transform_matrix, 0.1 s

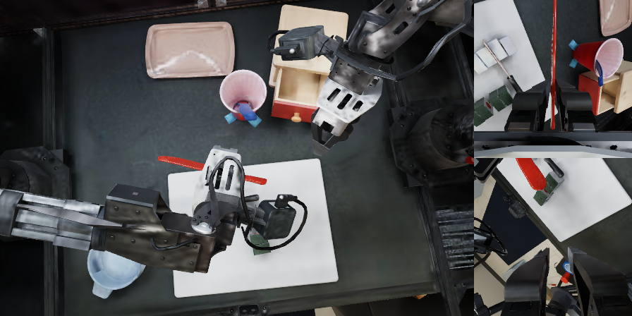R -19 -141 266, -46 28 -84, 58 -62 -53, 20. L -34 20 184, 45 -10 -89, 83 -31 46, 6. Camera -111 -7 714, 19 -1 -98, -12 -99 -1
right matrix: 0.674 0.578 -0.460 -0.019 0.728 -0.624 0.284 -0.141 -0.123 -0.527 -0.841 0.266; gripper: 0.020
left matrix: 0.320 0.832 0.453 -0.034 0.946 -0.311 -0.095 0.020 0.062 0.459 -0.886 0.184; gripper: 0.006

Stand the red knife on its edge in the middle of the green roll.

right matrix: 0.753 0.573 -0.325 -0.032 0.656 -0.694 0.296 -0.152 -0.056 -0.436 -0.898 0.257
left matrix: 0.479 0.767 0.427 -0.050 0.866 -0.493 -0.087 0.019 0.144 0.412 -0.900 0.169; gripper: 0.000
